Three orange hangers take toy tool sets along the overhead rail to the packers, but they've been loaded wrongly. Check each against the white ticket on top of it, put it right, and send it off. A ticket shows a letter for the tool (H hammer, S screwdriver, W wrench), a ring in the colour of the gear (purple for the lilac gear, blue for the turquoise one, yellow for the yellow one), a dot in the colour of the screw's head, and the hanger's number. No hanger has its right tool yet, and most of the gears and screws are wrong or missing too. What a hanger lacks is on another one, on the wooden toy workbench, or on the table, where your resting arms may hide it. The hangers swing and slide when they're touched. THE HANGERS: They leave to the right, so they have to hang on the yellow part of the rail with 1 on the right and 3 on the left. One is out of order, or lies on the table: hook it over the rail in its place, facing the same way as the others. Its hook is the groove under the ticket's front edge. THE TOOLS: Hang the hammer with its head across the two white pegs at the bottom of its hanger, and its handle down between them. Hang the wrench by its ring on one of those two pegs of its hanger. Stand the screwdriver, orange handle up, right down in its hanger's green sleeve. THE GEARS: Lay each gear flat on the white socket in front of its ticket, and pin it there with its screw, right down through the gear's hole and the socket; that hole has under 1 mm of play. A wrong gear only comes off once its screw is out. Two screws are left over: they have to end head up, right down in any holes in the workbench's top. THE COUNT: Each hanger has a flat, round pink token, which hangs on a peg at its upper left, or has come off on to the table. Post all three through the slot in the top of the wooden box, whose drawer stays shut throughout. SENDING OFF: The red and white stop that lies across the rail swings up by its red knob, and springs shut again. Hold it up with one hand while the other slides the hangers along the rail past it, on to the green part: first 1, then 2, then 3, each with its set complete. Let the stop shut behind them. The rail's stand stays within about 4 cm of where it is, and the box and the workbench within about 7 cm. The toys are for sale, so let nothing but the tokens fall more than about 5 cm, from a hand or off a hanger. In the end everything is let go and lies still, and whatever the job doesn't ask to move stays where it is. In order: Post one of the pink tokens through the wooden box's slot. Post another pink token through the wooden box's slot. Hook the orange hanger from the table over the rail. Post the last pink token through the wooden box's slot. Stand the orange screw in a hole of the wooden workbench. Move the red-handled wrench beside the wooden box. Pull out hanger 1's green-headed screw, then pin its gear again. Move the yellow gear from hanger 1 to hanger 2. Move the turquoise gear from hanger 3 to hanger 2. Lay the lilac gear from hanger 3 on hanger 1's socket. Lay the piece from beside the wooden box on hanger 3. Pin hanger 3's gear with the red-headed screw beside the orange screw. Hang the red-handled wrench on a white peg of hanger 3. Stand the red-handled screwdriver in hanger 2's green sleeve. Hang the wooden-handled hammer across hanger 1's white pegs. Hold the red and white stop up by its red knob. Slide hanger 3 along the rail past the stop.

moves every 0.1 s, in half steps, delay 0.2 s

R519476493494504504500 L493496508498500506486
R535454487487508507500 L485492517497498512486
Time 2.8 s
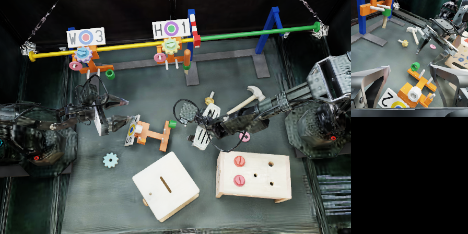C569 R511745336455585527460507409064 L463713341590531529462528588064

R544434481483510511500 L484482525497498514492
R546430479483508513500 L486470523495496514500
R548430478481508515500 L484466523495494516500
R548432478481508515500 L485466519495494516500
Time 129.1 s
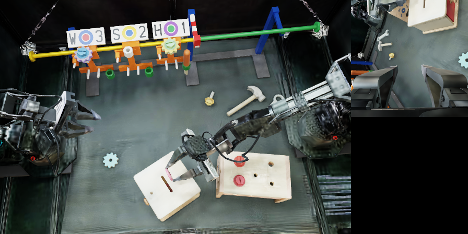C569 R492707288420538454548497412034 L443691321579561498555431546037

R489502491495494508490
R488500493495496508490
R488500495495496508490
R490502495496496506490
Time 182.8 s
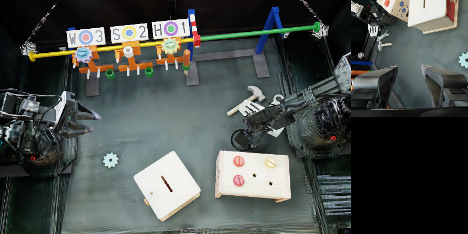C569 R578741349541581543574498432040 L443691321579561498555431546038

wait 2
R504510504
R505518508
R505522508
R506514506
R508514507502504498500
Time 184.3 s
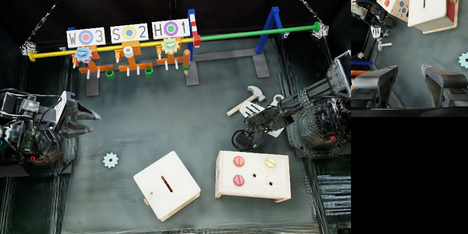C569 R579747351540581543574499433040 L443691321579561498555431546038

R506502502
R504502502
R504502502
hold
R502502502
R504502502
R502502502
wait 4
R502506502
R502512502
R500510502
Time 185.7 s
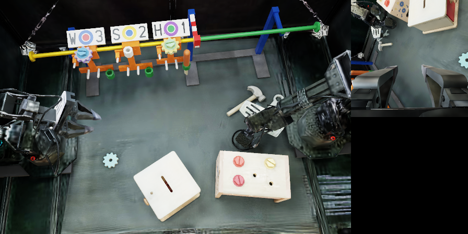C569 R580748352541580543573499432040 L443691321579561498555431546038

R502512502
R502514502
R500510500
R502510500
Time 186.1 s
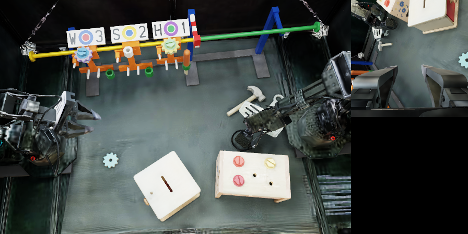C569 R580750352541580543573499432040 L443691321579561498555431546038

R500514500
R500500500
R500500500
R500500498
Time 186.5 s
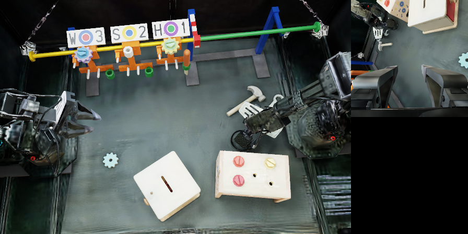C569 R580751352541580543573500431040 L443691321579561498555431546038

hold
R500500500500500500460
R502500498500500500460
R500500498500500500473
R500500498500500500480
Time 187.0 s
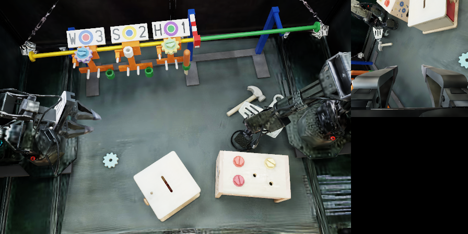C569 R580751352541580544573500432021 L443691321579561498555431546038

R500500498500500500480
R500500498498500500480
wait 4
R500480498
R500462498
R496442502500498500490
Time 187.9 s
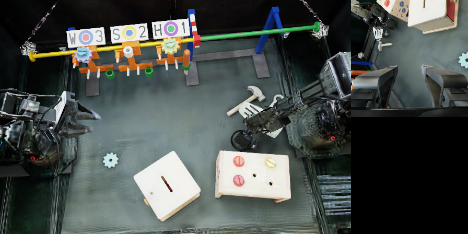C569 R580750352541580543573499431021 L443691321579561498555431546038

R488434503500494502490
R465446509498478504490
R449462516496464504490
R436476519496456506490
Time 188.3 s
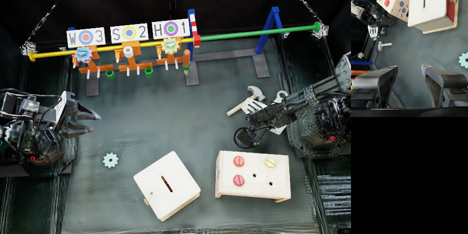C569 R580741352540581544576497435021 L443691321579561498555431546038

R430482521498454506490
R424488520498454506490
R420488518498454506490
R419488514496454506490
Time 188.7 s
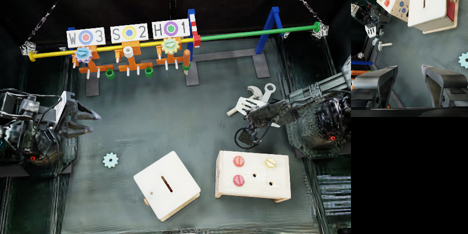C569 R570738356527582550591496458021 L443691321579561498555431546038

R417490514496454506490
R413490511498454506490
R411490507497454508490
R413490504498454506490
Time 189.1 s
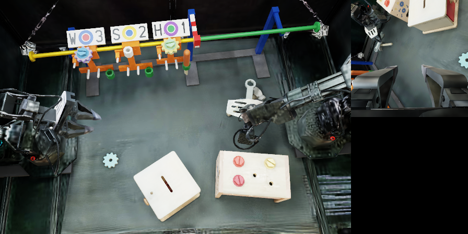C569 R558737358511584553599496486021 L443691321579561498555431546038

R414488500498452506490
R416488496500454506490
R414488492500454506490
R415488488502454506490
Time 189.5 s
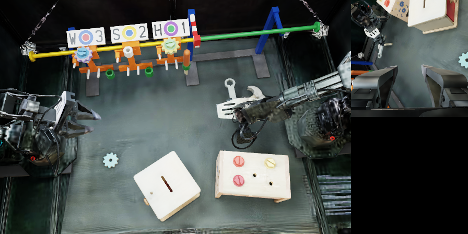C569 R545736358495586552599497515021 L443691321579561498555431546038

R415486486502454506490
R411486481501452508490
R409486477501454508490
R410488471501454508490
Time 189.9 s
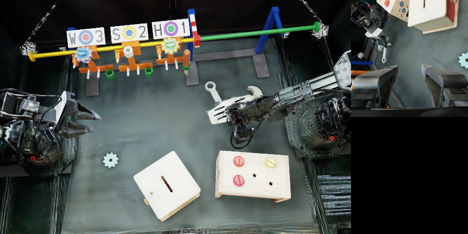C569 R532736355479585548590498543020 L443691321579561498555431546038

R410486467501454508490
R411484461503452508490
R411482455503452508490
R419486454503456508490
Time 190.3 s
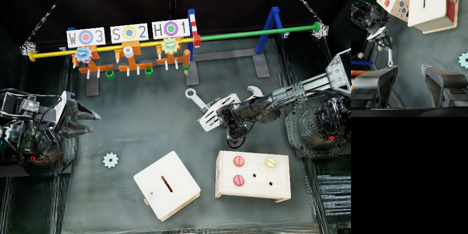C569 R519736350465585540575499566020 L443691321579561498555431546038

R429488453503460508490
R441488457502466506490
R452496466502476506490
R464504475502484506490
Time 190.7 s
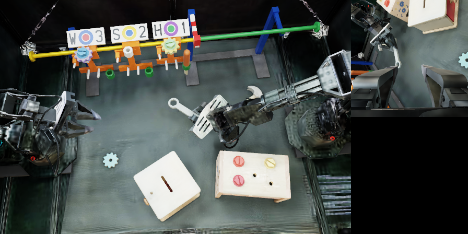C569 R509736344455583532557499582020 L443691321579561498555431546038

R471506480502488506490
R473504482502490506490
R475500482502492506490
R477502484502492506490
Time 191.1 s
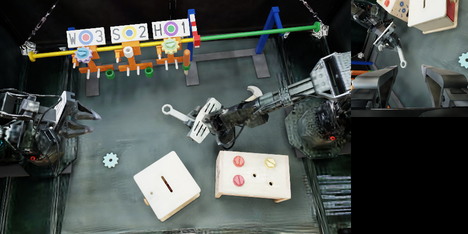C569 R506739342453583530551499586020 L443691321579561498555431546038

R477500482502492506490
R477500482500492506490
R481498487500494504490
R481490489500494506490
